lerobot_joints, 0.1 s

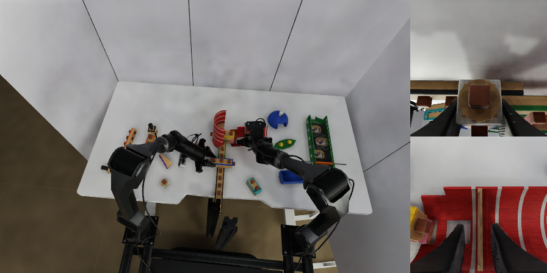R joints 37 100 -54 -72 23 92, 389 -112 72, 70 10 -71, 14 -99 0, 23. L joints -22 103 -53 -64 45 -62, 271 43 40, -2 -70 -71, 100 -2 0, 31. Camera -149 49 993, 49 3 -87, 7 -100 1
{"right_j1.pos": 36.7, "right_j2.pos": 100.0, "right_j3.pos": -54.4, "right_j4.pos": -72.1, "right_j5.pos": 22.5, "right_j6.pos": 92.0, "right_grip.pos": 23, "left_j1.pos": -22.5, "left_j2.pos": 102.7, "left_j3.pos": -52.6, "left_j4.pos": -64.3, "left_j5.pos": 45.0, "left_j6.pos": -62.3, "left_grip.pos": 31}

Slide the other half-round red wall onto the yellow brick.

{"right_j1.pos": 36.8, "right_j2.pos": 100.7, "right_j3.pos": -54.6, "right_j4.pos": -72.2, "right_j5.pos": 23.1, "right_j6.pos": 92.6, "right_grip.pos": 24, "left_j1.pos": -22.5, "left_j2.pos": 102.7, "left_j3.pos": -52.6, "left_j4.pos": -64.3, "left_j5.pos": 45.0, "left_j6.pos": -62.3, "left_grip.pos": 0}
